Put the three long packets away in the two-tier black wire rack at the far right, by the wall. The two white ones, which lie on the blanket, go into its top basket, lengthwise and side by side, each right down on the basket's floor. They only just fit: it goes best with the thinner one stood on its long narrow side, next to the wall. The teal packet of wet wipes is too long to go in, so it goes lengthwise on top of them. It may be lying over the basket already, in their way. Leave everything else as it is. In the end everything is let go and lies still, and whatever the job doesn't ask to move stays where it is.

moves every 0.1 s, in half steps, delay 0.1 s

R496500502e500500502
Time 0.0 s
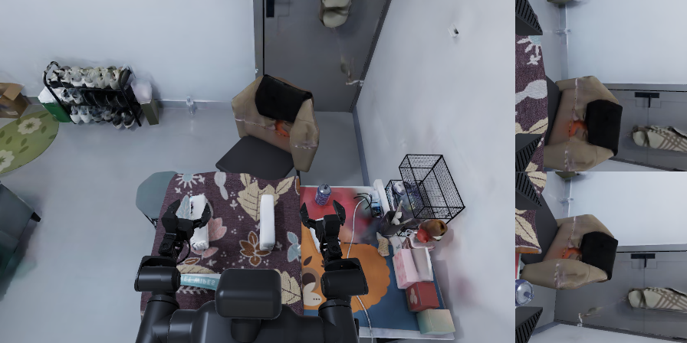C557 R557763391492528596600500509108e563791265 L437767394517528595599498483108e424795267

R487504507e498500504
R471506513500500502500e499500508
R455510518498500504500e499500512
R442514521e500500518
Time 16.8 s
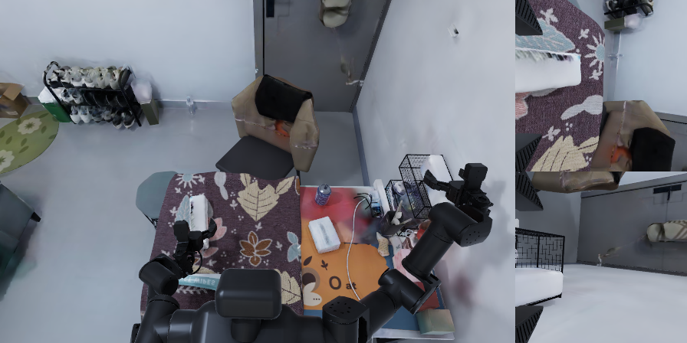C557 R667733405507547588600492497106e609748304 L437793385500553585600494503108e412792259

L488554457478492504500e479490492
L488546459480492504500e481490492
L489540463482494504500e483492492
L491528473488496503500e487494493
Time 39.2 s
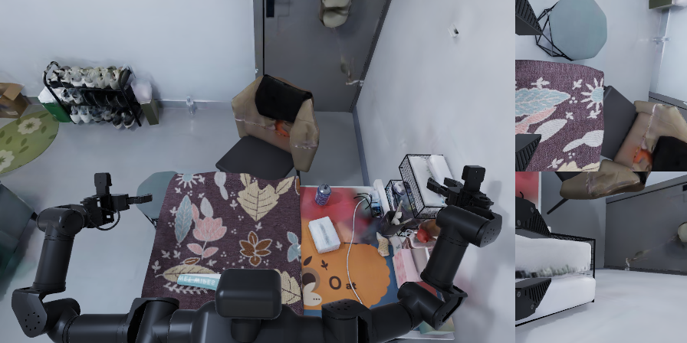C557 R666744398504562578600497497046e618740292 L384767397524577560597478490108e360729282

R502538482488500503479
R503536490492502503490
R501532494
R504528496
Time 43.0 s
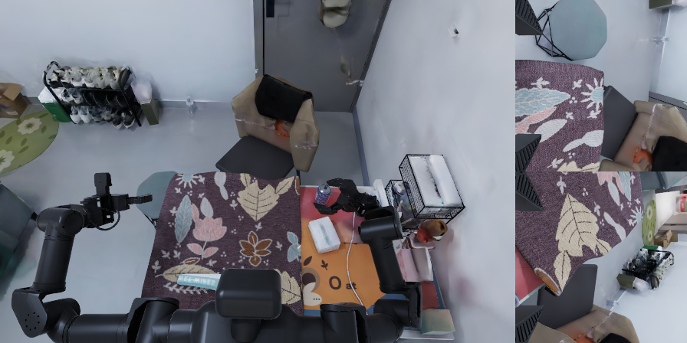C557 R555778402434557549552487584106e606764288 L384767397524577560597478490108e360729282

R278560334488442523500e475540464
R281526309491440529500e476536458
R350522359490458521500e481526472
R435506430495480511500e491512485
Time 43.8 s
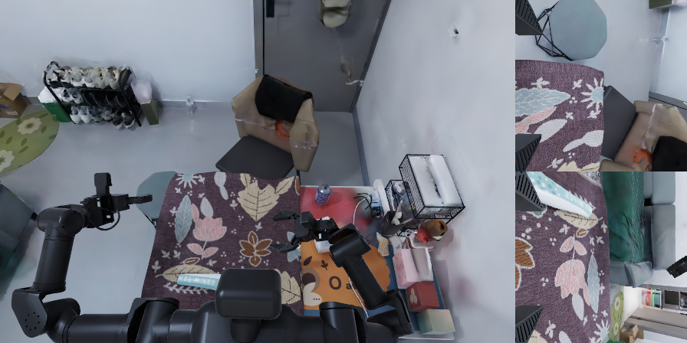C557 R508787365411544509510500599106e601772280 L384767397524577560597478490108e360729282

hold
R483508492e494506499
R441528465496500496500e482516496
R391548426491498493500e467528495
R353548387493494491500e455538492
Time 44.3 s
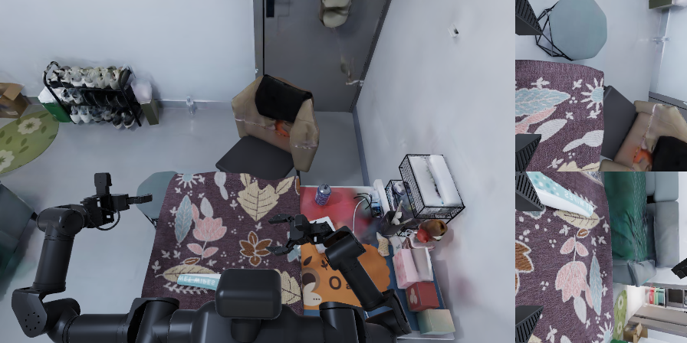C557 R500791361412547510512502599106e598774279 L384767397524577560597478490108e360729282

R345534364497494492500e447540489
R356508357500494496500e444538485
R383486364502496498500e446534485
R414472392504496502500e457526488
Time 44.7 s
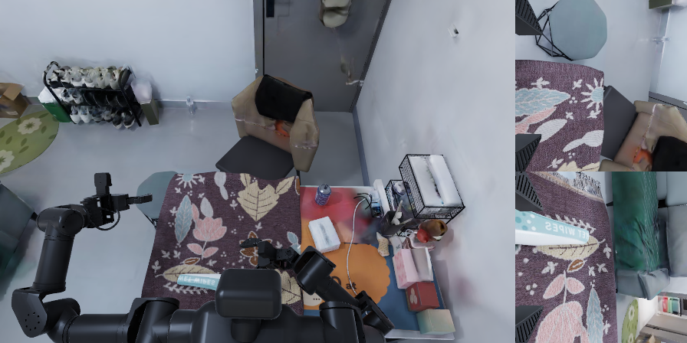C557 R473797337415553509512502599106e589781277 L384767397524577560597478490108e360729282

R449474428e473516490
R481490470e488506497
R495498492
hold
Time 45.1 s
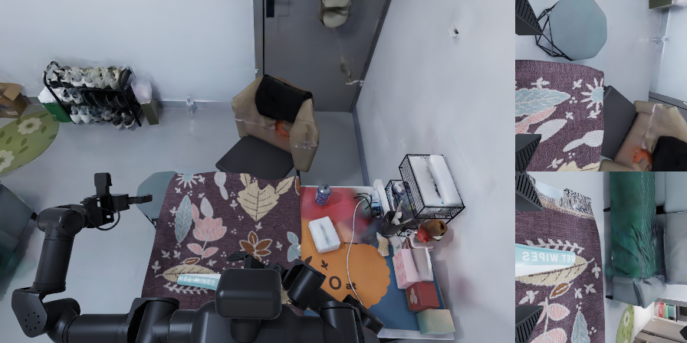C557 R464793325415552508510501599106e584784275 L384767397524577560597478490108e360729282

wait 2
R496524500
R492546503502502500500
R494566501
R494564497
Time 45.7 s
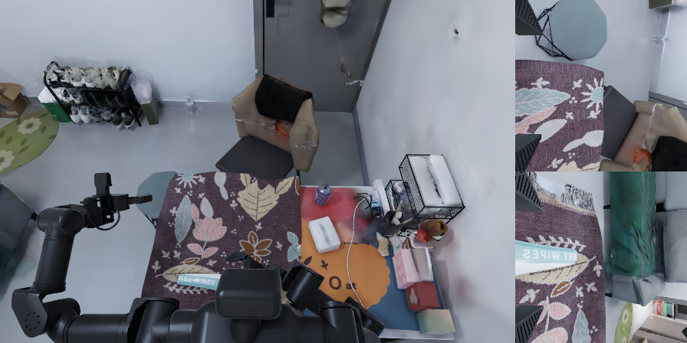C557 R462798326414551510511499599106e585784273 L384767397524577560597478490108e360729282

R496566500
R496564502
R496564500
R494560501
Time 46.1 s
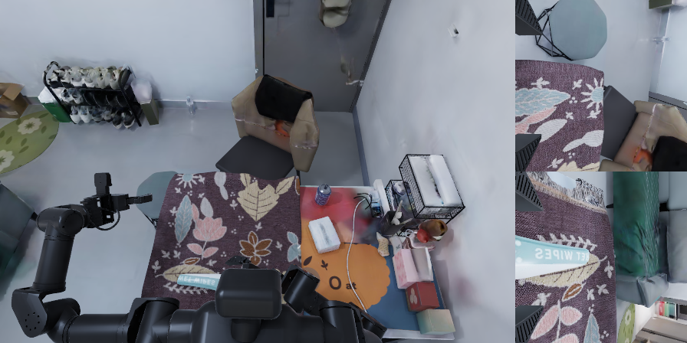C557 R461810326414551510511499599106e586784270 L384767397524577560597478490108e360729282

R494556501
R494552501
R494550499
R494550499
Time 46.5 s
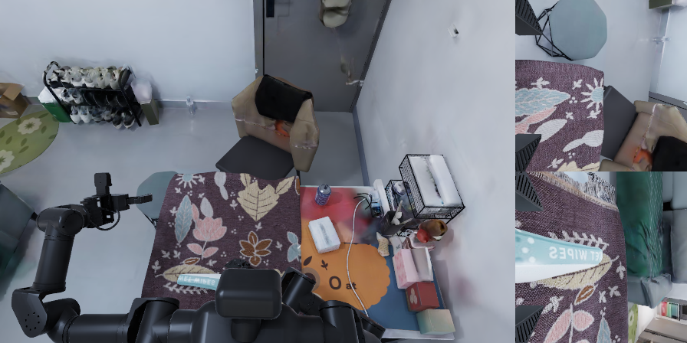C557 R459820327415551510511499599106e585784269 L384767397524577560597478490108e360729282

R498530500500500498460
R500512500500500498460
R500500500500500500460
R500500502500500500460
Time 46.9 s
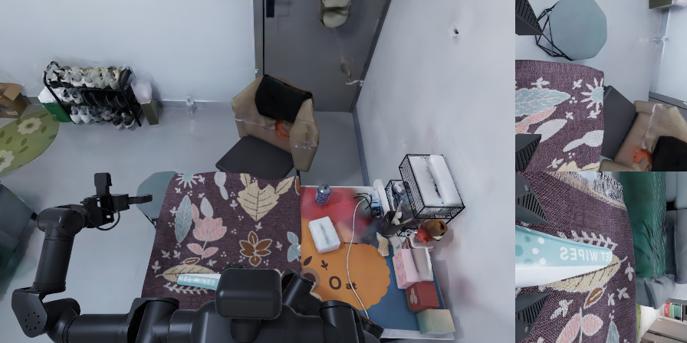C557 R459826326415552509511500599077e584784269 L384767397524577560597478490108e360729282

R500500502500500500469
R500500502500500500475
R500500502500500500477
R500500502500500500477
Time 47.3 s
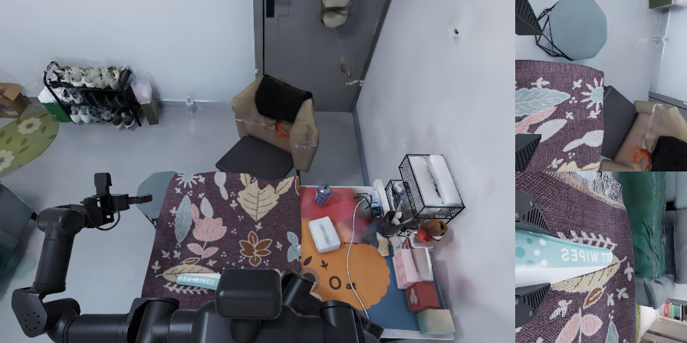C557 R459825326415552509511500599061e584784269 L384767397524577560597478490108e360729282

R500500502500500500478
R505458510
R510416517
R517410537
R524432546
R533450551
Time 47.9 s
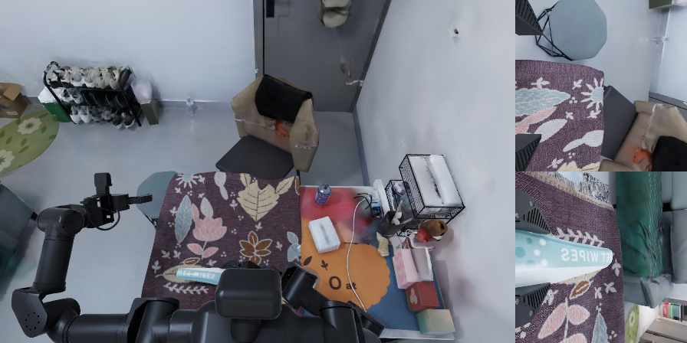C557 R461813330415552508510501599061e585784273 L384767397524577560597478490108e360729282

R531448551
R531450553
R531450553
R531448553
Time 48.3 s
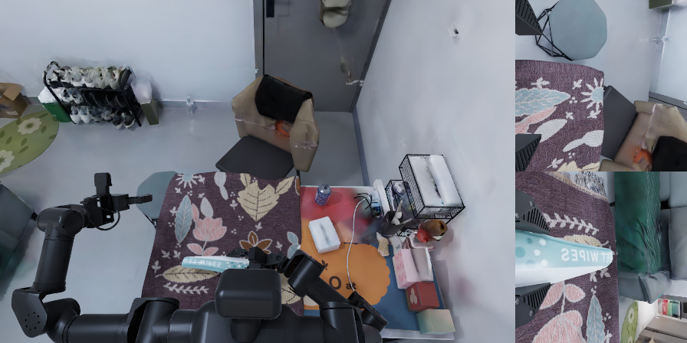C557 R468805340415552508510501599061e587782279 L384767397524577560597478490108e360729282

R531448551
R531448551
R531448551
R531450555
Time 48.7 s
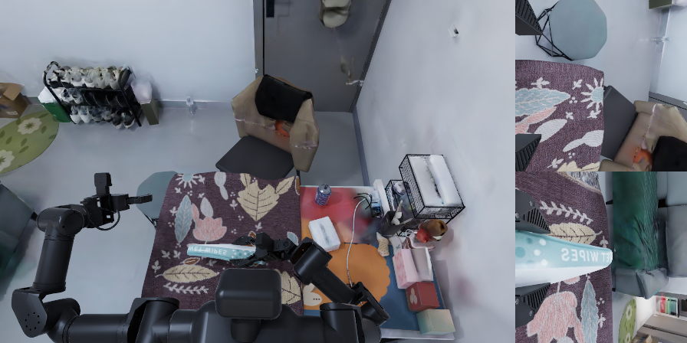C557 R474795349415552508510501599061e588780285 L384767397524577560597478490108e360729282

R531452555
R519470534
R507486513
hold
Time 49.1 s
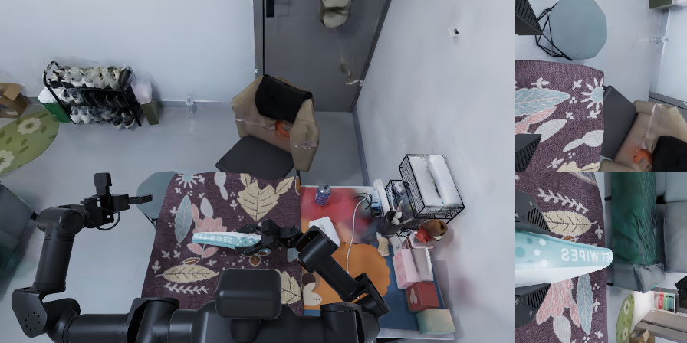C557 R478788357415552510511500599061e588778291 L384767397524577560597478490108e360729282

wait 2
R516500521502504498490e502496504
R560504579507518491490e509490511
R627502657512536481490e518478522
R701486716518550474490e527466534
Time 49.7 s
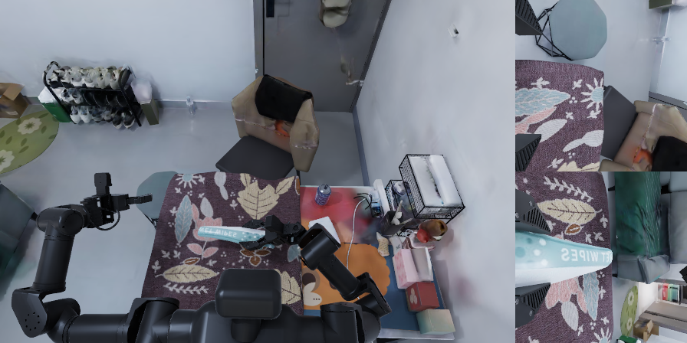C557 R487789367419555518519497598061e590776292 L384767397524577560597478490108e360729282

R772456744522564474490e536456537
R682462648515542485490e524470522
R719438634513548485490e526466522
R823406649514566483490e533452529
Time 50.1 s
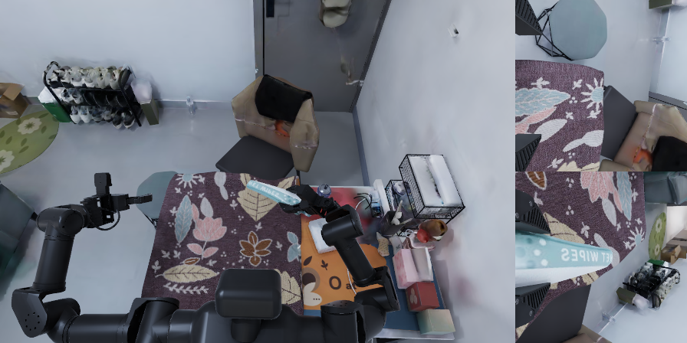C557 R526784403438562548548481586061e595770298 L384767397524577560597478490108e360729282

R760414612515554489490e528462519
R759402564512552495490e528460518
R835388537510568495490e532448521
R765398524512554497490e527458514
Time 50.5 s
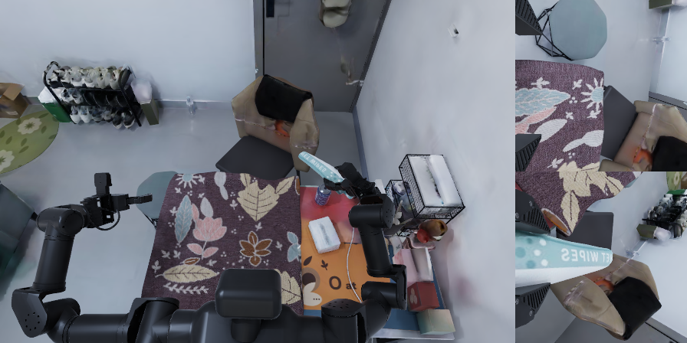C557 R575771423464563569572472564061e599763302 L384767397524577560597478490108e360729282

R731408482511546505490e525460510
R770418447507556509490e527454510
R710426452507546505490e522462504
R659444443507536509490e518466502
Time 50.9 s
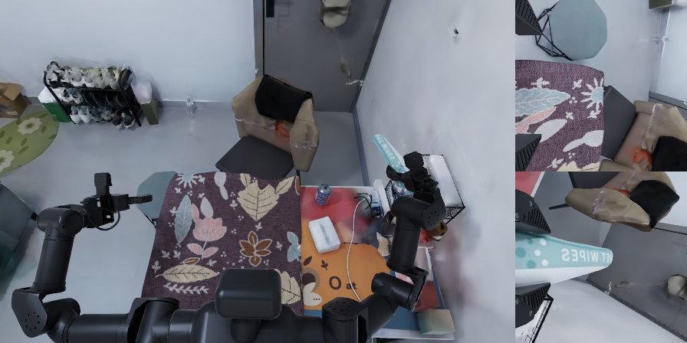C557 R642748420501558582593469521061e606753304 L384767397524577560597478490108e360729282

R664464426503536514490e518468502
R669458416505538514490e520466498
R592472447505522510490e512478499
R532492481502508504490e504494500
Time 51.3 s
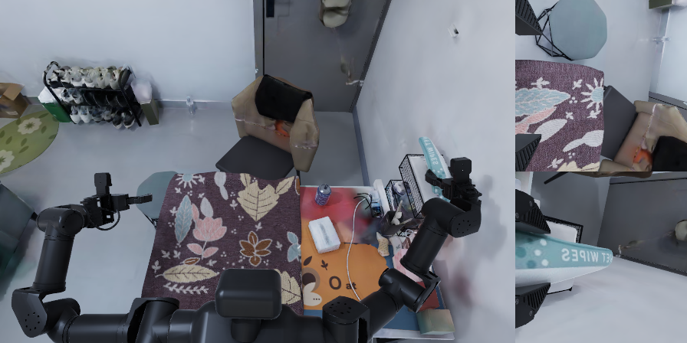C557 R670741408515556581597476499061e609747304 L384767397524577560597478490108e360729282

R506498497
hold
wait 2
R504516496
R507532493498500498490
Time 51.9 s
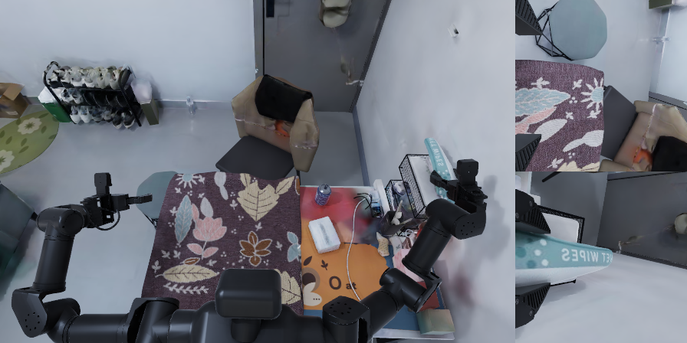C557 R674741406516556581597478496061e610746304 L384767397524577560597478490108e360729282

R506538495
R504534496
R502528496
R500524498
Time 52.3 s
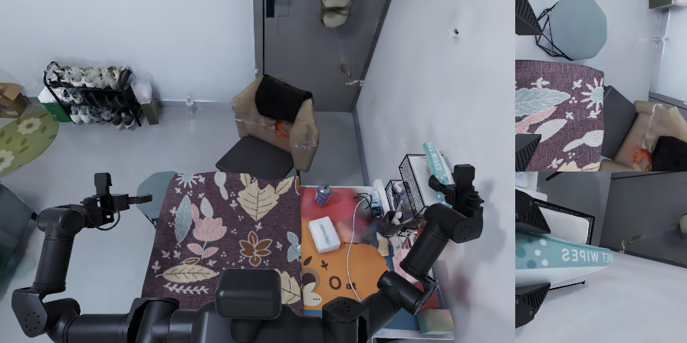C557 R675747405517557581597477496061e609750303 L384767397524577560597478490108e360729282

R500512500500500498522
R500504500498500498522
R500500500500500498518
R500500500500500500507
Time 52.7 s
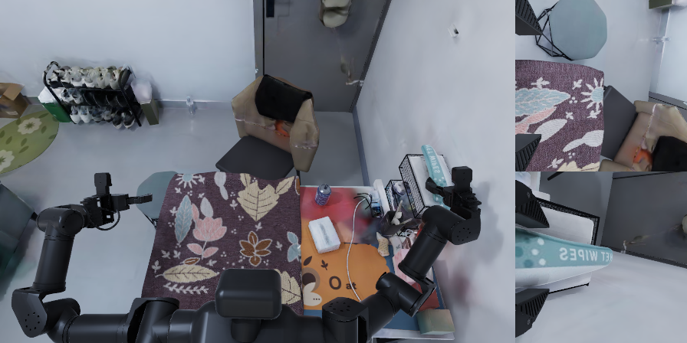C557 R675750405517557581597477496075e608751302 L384767397524577560597478490108e360729282

hold
hold
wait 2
R491462495
R483422488
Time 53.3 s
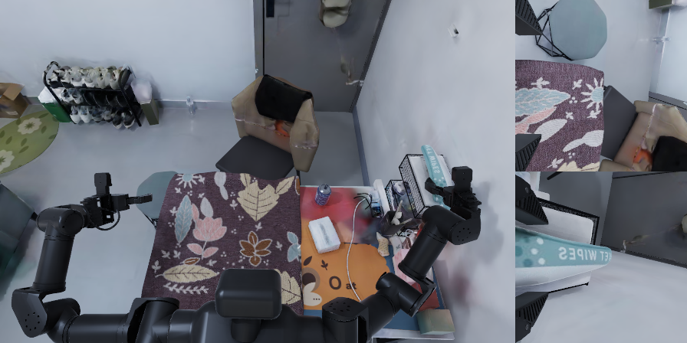C557 R675749404517557581597477496082e608751302 L384767397524577560597478490108e360729282

R476396484502500496508
R468400483502500496508
R460406484500498498514
R458406482500500498510
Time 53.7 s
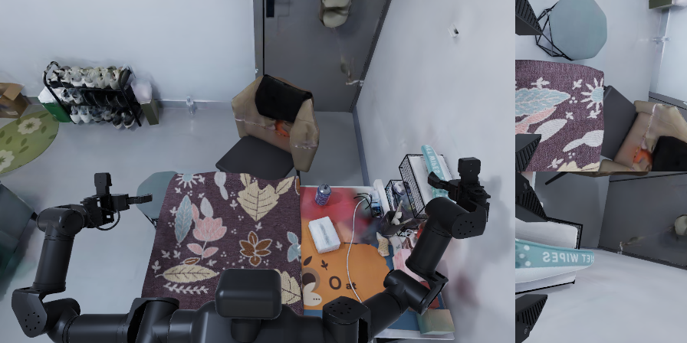C557 R669731401516558580597478496088e612743303 L384767397524577560597478490108e360729282

R477440488502500498506
R492476499
hold
hold
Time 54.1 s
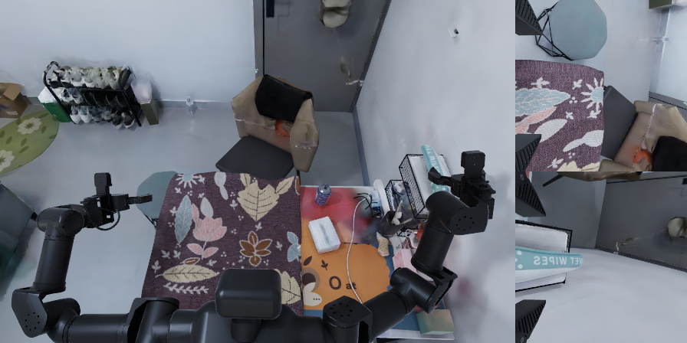C557 R665722399517557580597477496097e614737302 L384767397524577560597478490108e360729282

hold
hold
hold
hold
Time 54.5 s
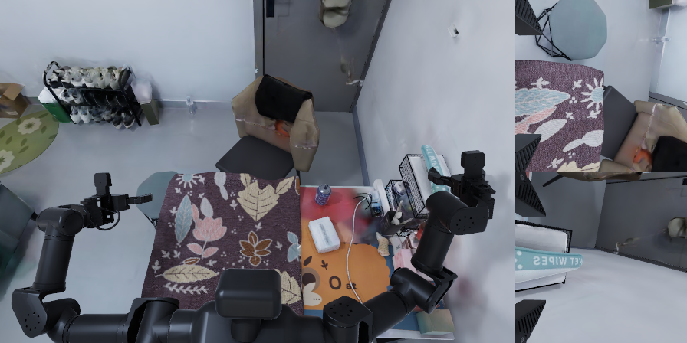C557 R665722399517557581597477496097e614738302 L384767397524577560597478490108e360729282

hold
hold
hold
hold
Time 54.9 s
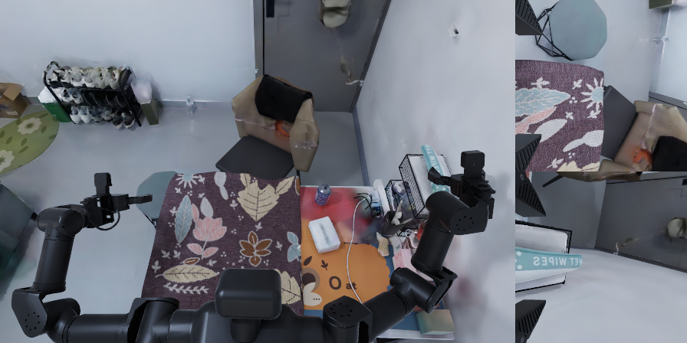C557 R665722399517557581597477496097e614738302 L384767397524577560597478490108e360729282

hold
hold
hold
hold
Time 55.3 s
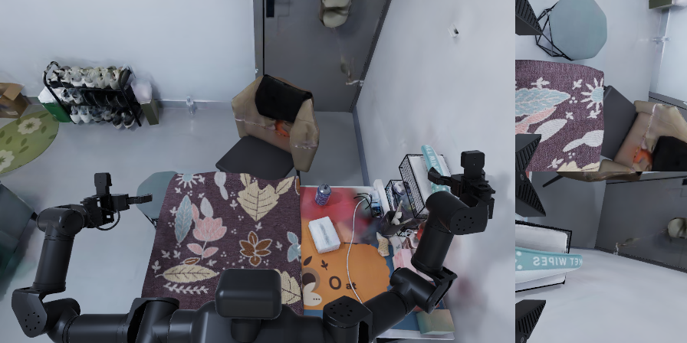C557 R665722399517557581597477496097e614738302 L384767397524577560597478490108e360729282

done
